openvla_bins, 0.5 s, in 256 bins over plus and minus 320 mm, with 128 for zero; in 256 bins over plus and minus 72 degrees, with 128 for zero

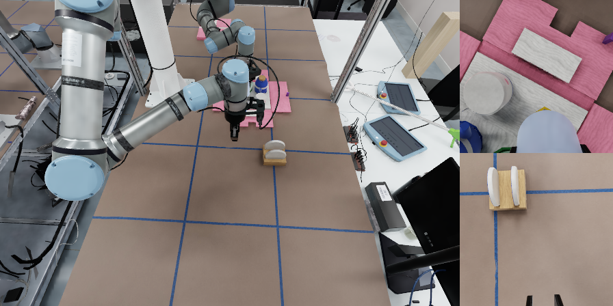R 20 -67 925, 1 54 84, -6 84 -54, 27. L 76 -366 1319, 0 57 82, -88 39 -27, 69. Camera 1004, 0 -56 -83

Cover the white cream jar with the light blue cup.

128 128 128 128 128 128 80 128 128 128 128 128 128 82
